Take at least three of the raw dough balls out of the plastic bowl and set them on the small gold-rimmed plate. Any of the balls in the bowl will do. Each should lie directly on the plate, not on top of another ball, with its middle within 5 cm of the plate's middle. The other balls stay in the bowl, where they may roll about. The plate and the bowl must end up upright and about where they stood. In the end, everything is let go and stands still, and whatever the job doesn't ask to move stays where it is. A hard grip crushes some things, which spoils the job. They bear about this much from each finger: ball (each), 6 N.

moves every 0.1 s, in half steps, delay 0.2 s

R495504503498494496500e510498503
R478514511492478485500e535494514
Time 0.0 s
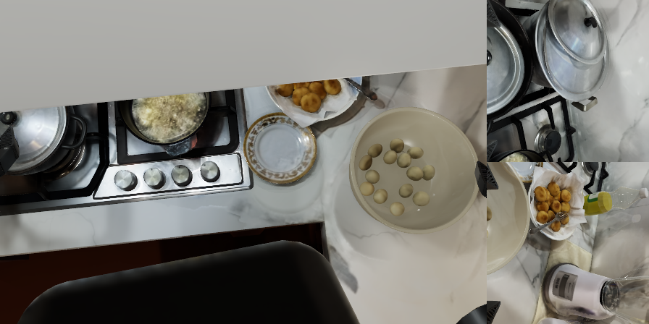C578 R597656292461559571589504546103e575633179 L402653300512557581599500485104e428645183

R458528517485458472500e569486526
R446542515478440461500e593476541
R446558499469430453500e606464554
R460566482464426447500e607454563
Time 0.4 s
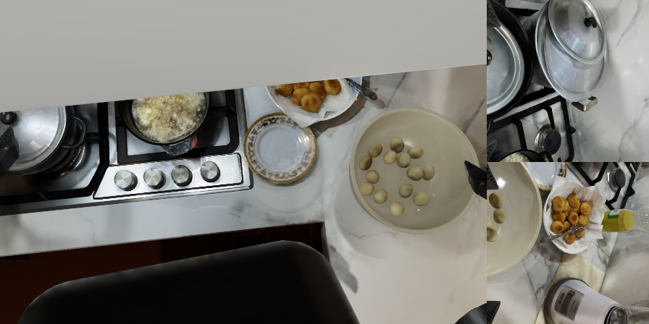C578 R592660294457570557577495564103e584631183 L402653300512557581599500485104e428645183

R482564469464428444500e595448564
R501556462465438448500e581448559
R512542463470452457500e558456549
R513526475482470472500e534472531
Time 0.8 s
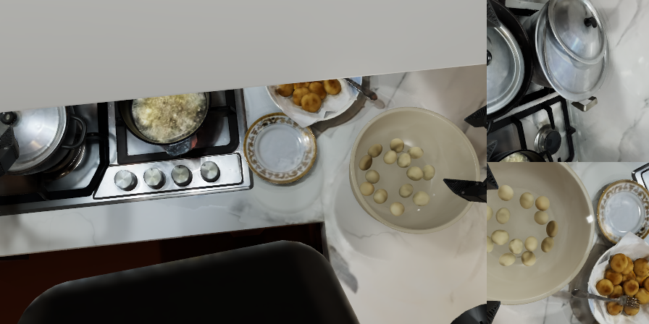C578 R587672290472594517533493594103e603622194 L402653300512557581599500485104e428645183

R505510491493488489500e514488511
R500504497
hold
hold
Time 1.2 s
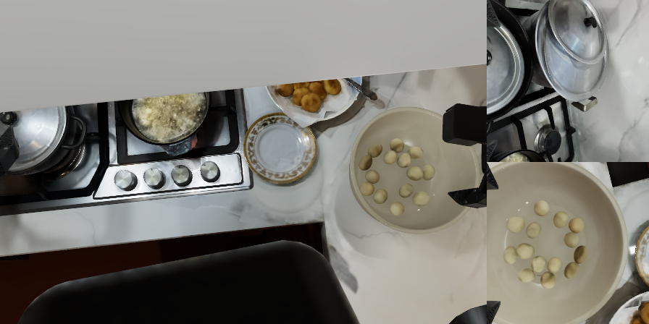C578 R589677286486599502515500599103e610617200 L402653300512557581599500485104e428645183

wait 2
R501504498495504496460
R501506498491506492460
R497506503491506492460e535464539
R499506504491504492460e540454546
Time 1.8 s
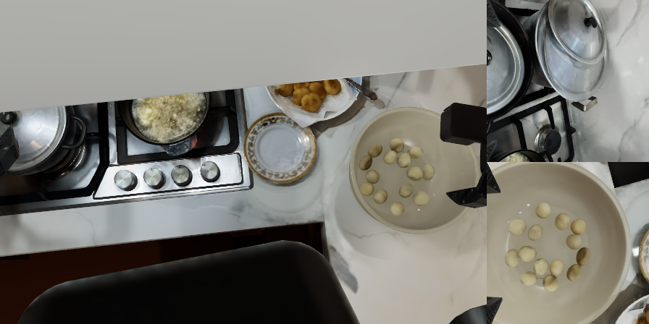C578 R589677286488599500517502598089e611616202 L402653300512557581599500485104e428645183

R501506498489502488472
R497504500494502495483
R497500503498500499493e508490512
Re506490505
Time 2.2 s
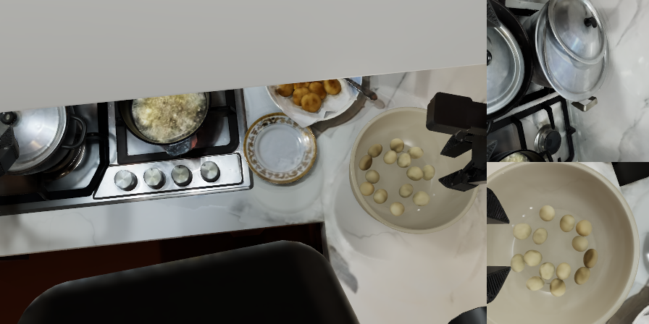C578 R589679286494600493521508597042e617610210 L402653300512557581599500485104e428645183

hold
hold
hold
hold
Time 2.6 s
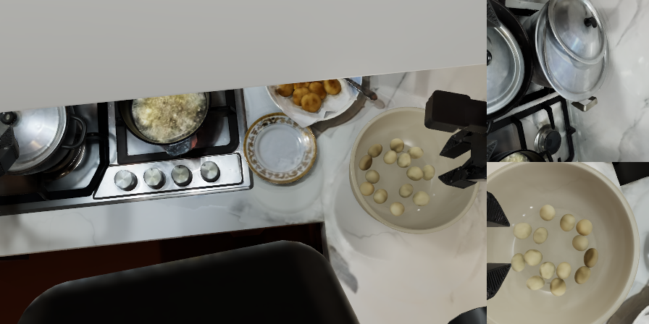C578 R589679286494600493521508597038e617610211 L402653300512557581599500485104e428645183

R502514504e494510501
R511552512498506499500e483532504
R513592519497508497500e467554514
R501614521497504497500e458566522
R487608518494500498500e457560527
R484574513e468542526
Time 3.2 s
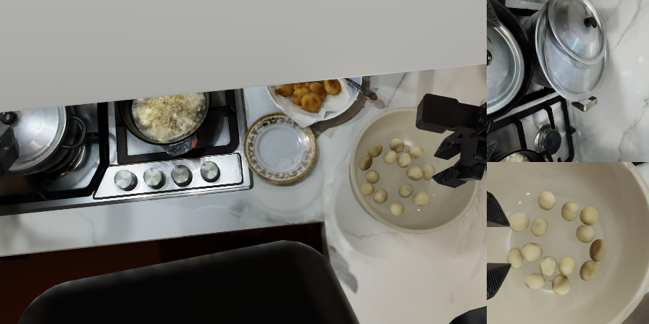C578 R592692288496600492524509597038e614616213 L402653300512557581599500485104e428645183

R491530511e487518513
R499504507
R502498504
hold
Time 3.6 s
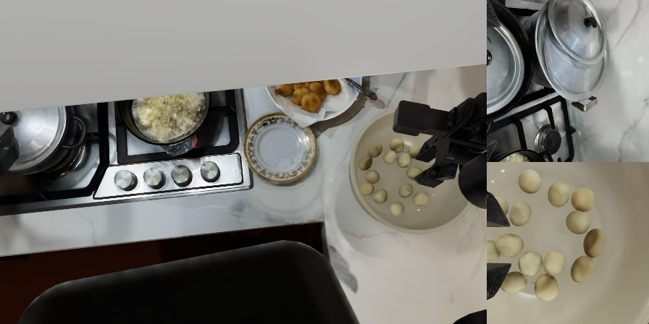C578 R589704290496599489524511596038e608623216 L402653300512557581599500485104e428645183

hold
R503506500
R503514500
R501516496
R501514496e509490505
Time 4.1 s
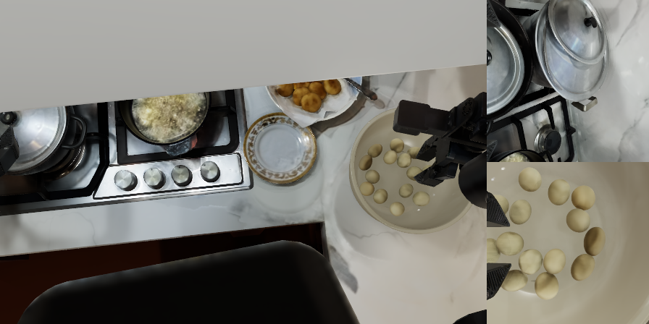C578 R590705290497599490524511596038e608623216 L402653300512557581599500485104e428645183

R501514496e512486505
R505508494
R501508496
R503510497
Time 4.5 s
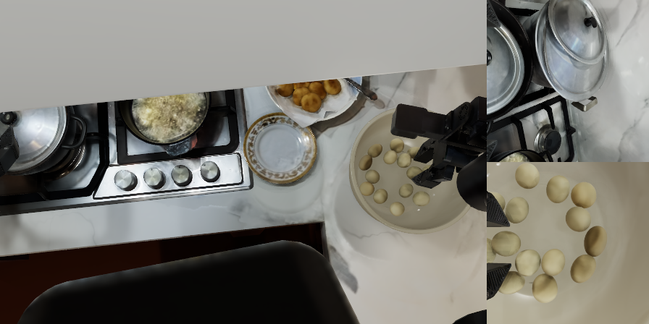C578 R590708290497599490524510596038e609622217 L402653300512557581599500485104e428645183

R501510498
R498508499
R498508499
R498508499e506494505
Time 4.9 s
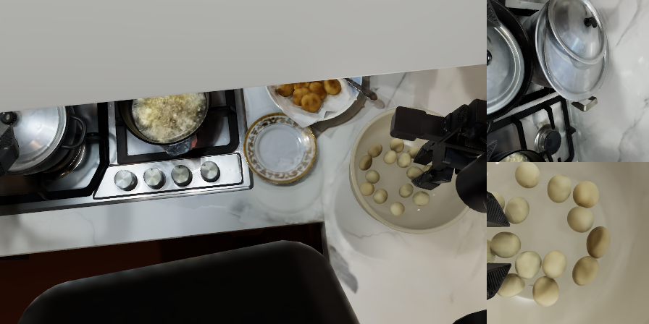C578 R590709290497599490524511596038e609622217 L402653300512557581599500485104e428645183

R500508500e508492506
R503508500
R501508498
R500508500
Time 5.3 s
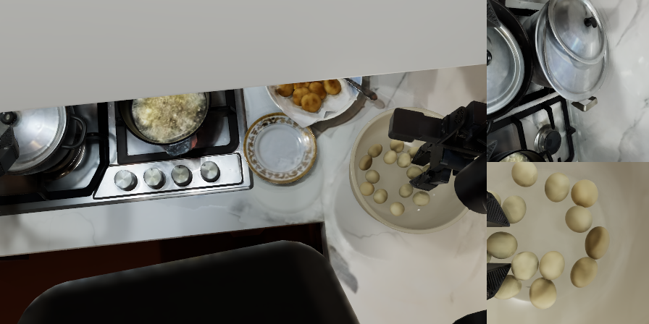C578 R590711289497599490524511596038e609622217 L402653300512557581599500485104e428645183

R500508500
R498508499
R498508499
R500504500
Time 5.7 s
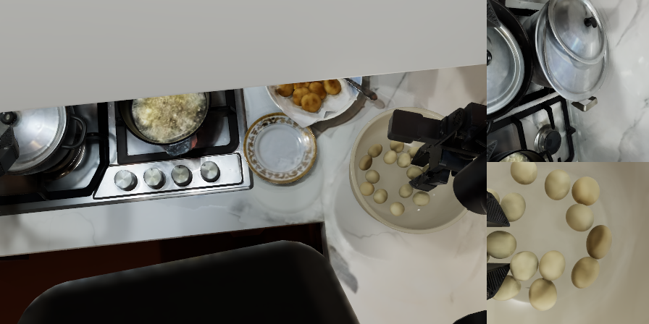C578 R590712289497599490524511596038e609622217 L402653300512557581599500485104e428645183

hold
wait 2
R500500500500500500495
R500500500500500500495
R500500500500500500495
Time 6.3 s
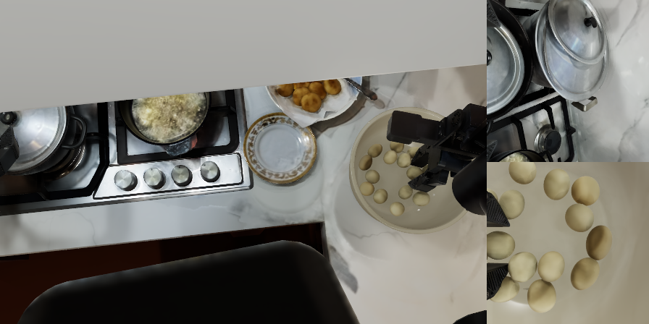C578 R590713289497599490524511596038e609622217 L402653300512557581599500485104e428645183

R500500500500500500495
R500500500500500500495
R500500500500500500495
R500500500500500500495
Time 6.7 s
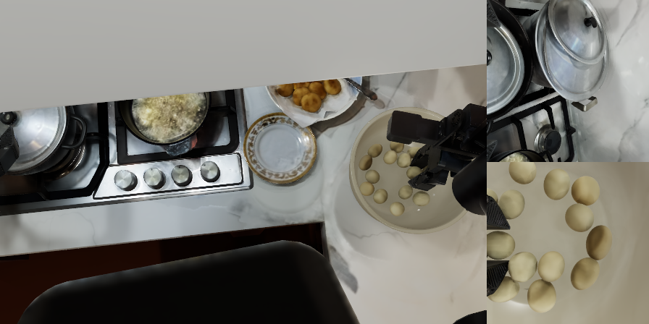C578 R590713289497599490524511596032e609622217 L402653300512557581599500485104e428645183

R500500500500500500495
hold
hold
hold
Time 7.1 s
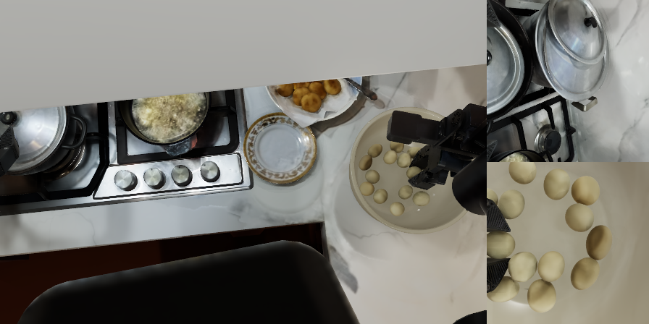C578 R590713289497599490524511596027e609622217 L402653300512557581599500485104e428645183

hold
R499488502
R499476502
R500470503
R502470501
R502470501
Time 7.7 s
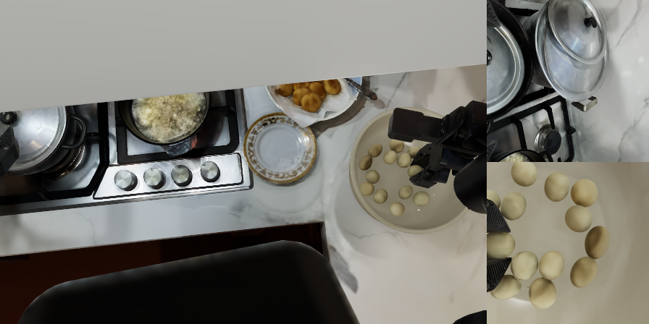C578 R590710290497599490524511596026e610622218 L402653300512557581599500485104e428645183

R502470501
R501480498
R501492498e510486503
Re509488505
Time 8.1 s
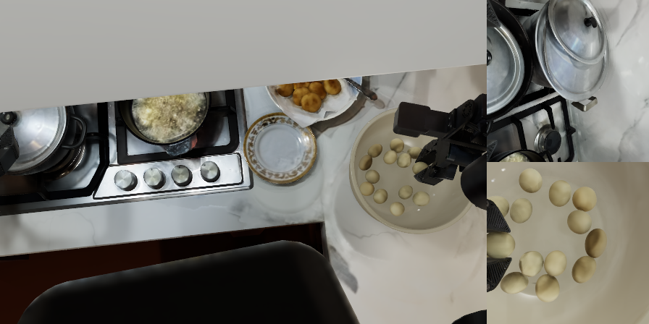C578 R590705290497599490524511596026e611619218 L402653300512557581599500485104e428645183

hold
hold
hold
hold
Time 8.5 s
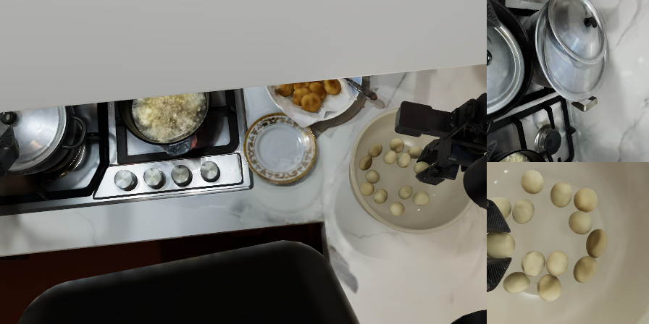C578 R590704290497599490524511596026e613618219 L402653300512557581599500485104e428645183

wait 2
R470482511502494504500e502498510
R400438536507484516500e502496535
R329388550513470529500e504490561
R307358535513460531500e506482575
R336364504508460525500e505478569
R397408493506474515500e503482549
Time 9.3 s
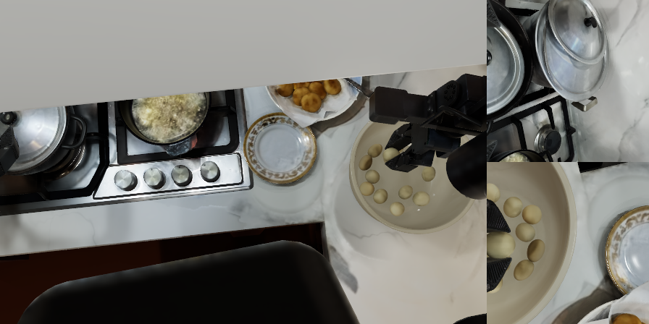C578 R566689294484598492509510599026e613616225 L402653300512557581599500485104e428645183

R457460498503488505500e502490523
R493490502
hold
hold
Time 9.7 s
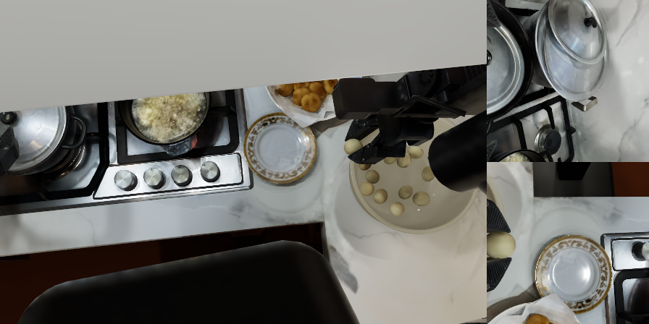C578 R548674293476597491492507599026e614614234 L402653300512557581599500485104e428645183

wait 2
R491516508e492514501
R466558522503496503500e464548506
R425608528505486504500e427584512
R382640519504474501500e396602522
